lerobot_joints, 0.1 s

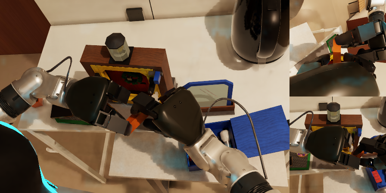R joints -22 -62 48 -15 -21 -22 -46, 242 -33 190, 6 87 -48, 24 46 86, 30, tips -30 63 127, -27 101 122, -56 44 54. L joints -55 49 -52 5 42 -59 30, 216 -8 188, 0 -56 -83, -47 -73 50, 19, tips 6 73 130, 2 98 133, 43 41 59. Camera 22 -196 708, 44 27 -86, 21 -96 -20
{"right_j1.pos": -22.2, "right_j2.pos": -62.5, "right_j3.pos": 47.9, "right_j4.pos": -15.3, "right_j5.pos": -21.5, "right_j6.pos": -21.8, "right_j7.pos": -45.6, "right_grip.pos": 32, "right_thumb_x.pos": -30.3, "right_thumb_y.pos": 63.3, "right_thumb_z.pos": 127.2, "right_index_x.pos": -27.0, "right_index_y.pos": 101.0, "right_index_z.pos": 122.1, "right_middle_x.pos": -56.1, "right_middle_y.pos": 44.4, "right_middle_z.pos": 54.1, "left_j1.pos": -55.4, "left_j2.pos": 49.2, "left_j3.pos": -51.6, "left_j4.pos": 4.8, "left_j5.pos": 42.3, "left_j6.pos": -58.7, "left_j7.pos": 30.4, "left_grip.pos": 19, "left_thumb_x.pos": 6.4, "left_thumb_y.pos": 72.5, "left_thumb_z.pos": 129.7, "left_index_x.pos": 2.5, "left_index_y.pos": 98.0, "left_index_z.pos": 132.6, "left_middle_x.pos": 43.0, "left_middle_y.pos": 41.0, "left_middle_z.pos": 58.7}

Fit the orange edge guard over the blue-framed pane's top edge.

{"right_j1.pos": -22.3, "right_j2.pos": -62.0, "right_j3.pos": 48.3, "right_j4.pos": -15.1, "right_j5.pos": -21.9, "right_j6.pos": -21.3, "right_j7.pos": -45.3, "right_grip.pos": 35, "right_thumb_x.pos": -30.3, "right_thumb_y.pos": 63.9, "right_thumb_z.pos": 127.1, "right_index_x.pos": -27.0, "right_index_y.pos": 100.9, "right_index_z.pos": 122.1, "right_middle_x.pos": -56.0, "right_middle_y.pos": 44.4, "right_middle_z.pos": 53.8, "left_j1.pos": -55.4, "left_j2.pos": 49.2, "left_j3.pos": -51.6, "left_j4.pos": 4.8, "left_j5.pos": 42.3, "left_j6.pos": -58.7, "left_j7.pos": 30.4, "left_grip.pos": 0, "left_thumb_x.pos": 6.4, "left_thumb_y.pos": 72.6, "left_thumb_z.pos": 129.6, "left_index_x.pos": 2.5, "left_index_y.pos": 98.0, "left_index_z.pos": 132.6, "left_middle_x.pos": 43.0, "left_middle_y.pos": 41.0, "left_middle_z.pos": 58.7}
